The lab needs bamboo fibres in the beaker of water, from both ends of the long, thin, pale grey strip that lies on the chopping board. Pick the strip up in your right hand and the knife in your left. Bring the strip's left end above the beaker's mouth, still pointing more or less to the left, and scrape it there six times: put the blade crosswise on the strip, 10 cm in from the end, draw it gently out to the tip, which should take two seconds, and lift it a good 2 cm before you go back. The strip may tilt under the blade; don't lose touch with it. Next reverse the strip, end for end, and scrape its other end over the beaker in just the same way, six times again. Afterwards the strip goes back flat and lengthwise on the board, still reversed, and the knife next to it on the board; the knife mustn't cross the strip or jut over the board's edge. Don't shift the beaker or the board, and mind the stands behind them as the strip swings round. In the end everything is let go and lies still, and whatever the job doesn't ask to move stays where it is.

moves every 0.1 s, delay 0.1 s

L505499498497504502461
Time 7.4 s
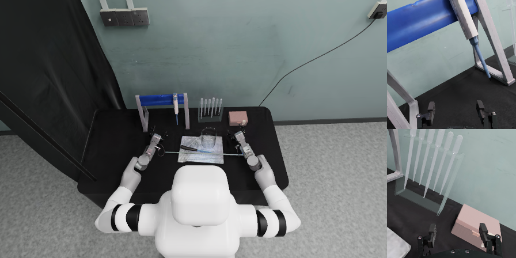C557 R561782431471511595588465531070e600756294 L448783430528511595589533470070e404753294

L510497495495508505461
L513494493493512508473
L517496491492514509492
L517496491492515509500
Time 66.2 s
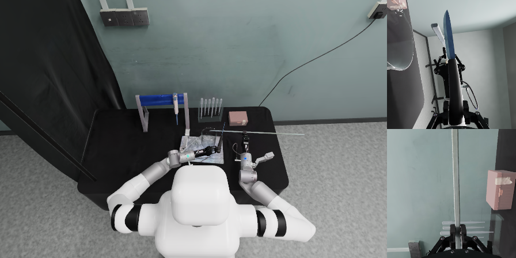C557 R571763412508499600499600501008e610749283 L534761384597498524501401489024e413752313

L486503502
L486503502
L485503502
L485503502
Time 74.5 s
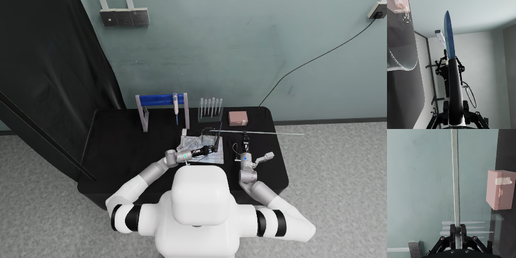C557 R571763412508499600499600501008e610749283 L530761385597499524501401490024e412753311

L486503501
L486503501
L485504502
L486504501
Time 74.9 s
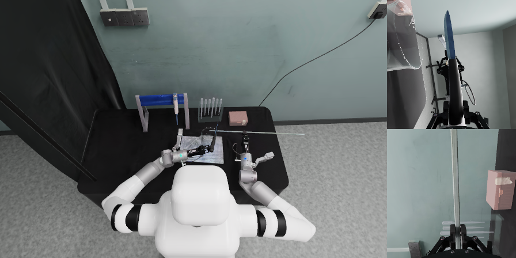C557 R571763412508499600499600501008e610749283 L524762386597498524501401490024e409751310

L486504502
L485504501
L485504501
L485496501
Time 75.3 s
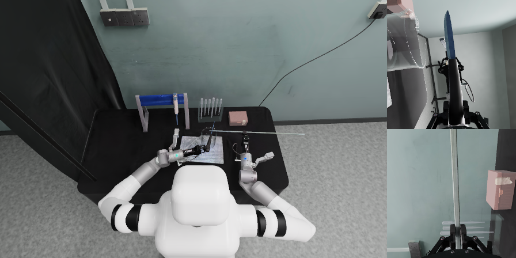C557 R571763412508499600499600501008e610749283 L519762386597498524501401490024e405750309

L486487502
L485475502
L485466501
L506473501
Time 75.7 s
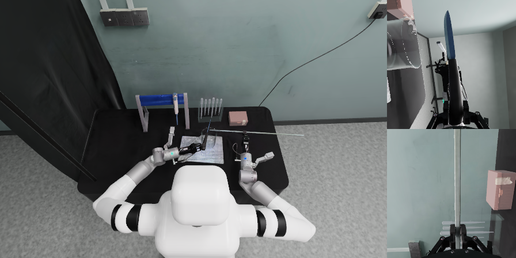C557 R571763412508499600499600501008e610749283 L513756387597499525502400491024e402748308

L527486499
L533492497
L533495497
L535498498
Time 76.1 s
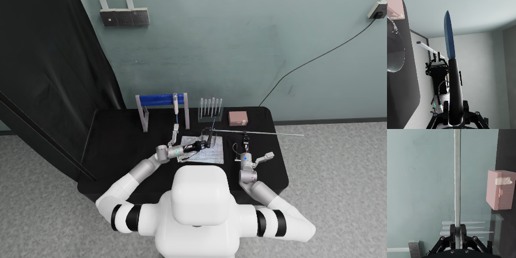C557 R571763412508499600499600501008e610749283 L522750386597500525502400490024e405749310

L535500497e525513506
L534504498e527512505
L535506499
L531507498
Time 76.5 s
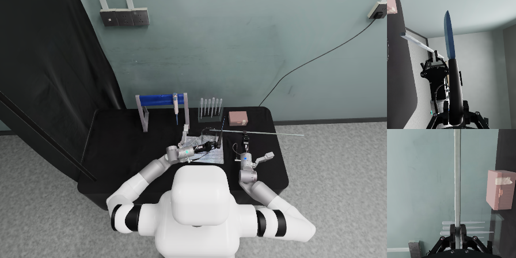C557 R571763412508499600499600501008e610749283 L535751385597499525502401490024e414753313

L520512498
L510518500
L504521501
L502519500
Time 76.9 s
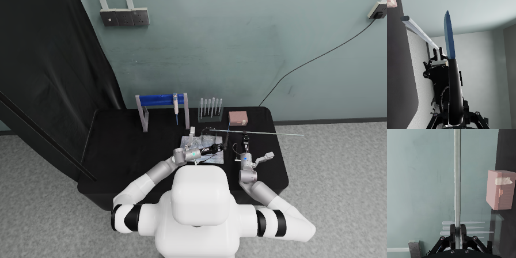C557 R571763412508499600499600501008e610749283 L542756384597499525501401490024e420755314

L500514500
L499510500
L494506500
L489504500
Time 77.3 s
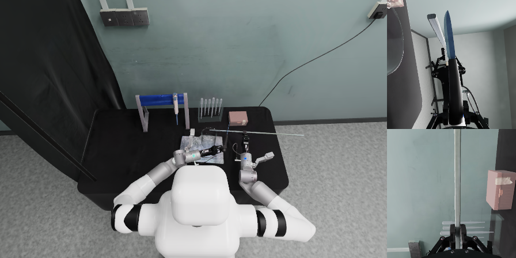C557 R571763412508499600499600501008e610749283 L541760385597499525501401490024e420755313

L486504501
L485503502
L486503501
L486503501
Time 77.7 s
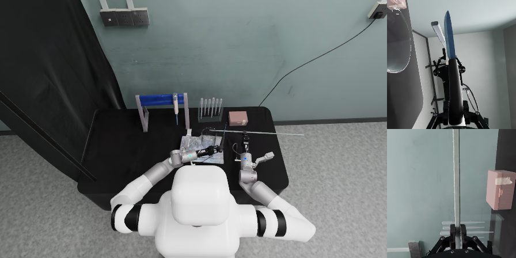C557 R571763412508499600499600501008e610749283 L537761385597499524501401490024e417754312

L486504501
L485504502
L485504502
L486503501
